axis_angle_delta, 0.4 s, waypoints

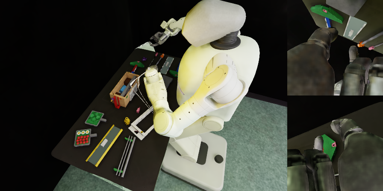R 491 -426 211, 97 2 -26, 11 -94 32, 27, tips -31 -79 199, -28 -110 198, -15 -76 100, 4 -80 92, 22 -87 79. L 324 -141 126, -30 -52 -80, 76 -64 13, 35, tips -35 83 196, -34 125 195, -12 79 98, 5 80 91, 24 86 80. Camera 148 690 863, 22 -61 -76, -94 -34 0

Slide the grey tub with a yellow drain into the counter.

right position: 0.0 0.0 0.0; rotation: -0.44 0.72 -0.54 0.1; gripper: 2.9; thumb: 0.0 -0.1 0.0; index: 0.0 0.1 0.0; little: 0.0 0.0 0.0
left position: -3.0 0.4 -4.7; rotation: 0.74 -0.39 -0.55 21.1; gripper: 3.6; thumb: 0.0 0.0 0.0; index: 0.0 -0.1 0.0; middle: 0.0 0.0 0.0; ring: 0.0 0.0 0.0
